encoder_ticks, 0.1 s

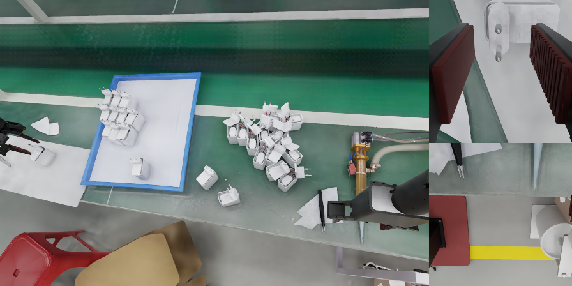R joints -69 62 126 -110 44 141 15, 446 -430 117, 0 3 -100, 0 -100 -3, 86. L joints 48 46 -77 -77 -60 100 82, 546 548 82, 9 -2 -100, -93 36 -9, 36. Camera 330 -252 765, 37 24 -90, 17 -97 -18
1258,2749,3483,796,2551,3658,2214,86,2598,2576,1176,1176,1366,3190,2984,36

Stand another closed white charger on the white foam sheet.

1257,2752,3483,794,2551,3659,2216,86,2535,2568,1184,1177,1353,3242,2959,60
